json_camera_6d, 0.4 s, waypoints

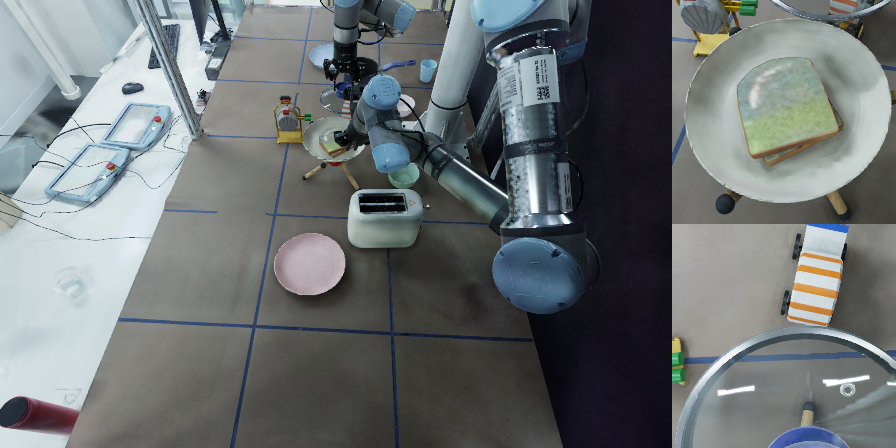R 27 -473 1222, -2 57 82, 99 9 -4, 58. L 46 -232 1040, -17 15 97, 98 -9 19, 20. Camera 1008, 1 -57 -82
{"right": {"position": [0.027, -0.473, 1.222], "rotation": [0.100, -0.814, 0.573, 0.995, 0.092, -0.044], "gripper": 0.058}, "left": {"position": [0.046, -0.232, 1.040], "rotation": [-0.120, -0.984, 0.129, 0.978, -0.094, 0.186], "gripper": 0.020}}

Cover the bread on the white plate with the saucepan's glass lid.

{"right": {"position": [0.001, -0.352, 1.143], "rotation": [0.052, -0.817, 0.574, 0.999, 0.052, -0.016], "gripper": 0.018}, "left": {"position": [0.046, -0.232, 1.040], "rotation": [-0.119, -0.984, 0.129, 0.978, -0.094, 0.186], "gripper": 0.019}}
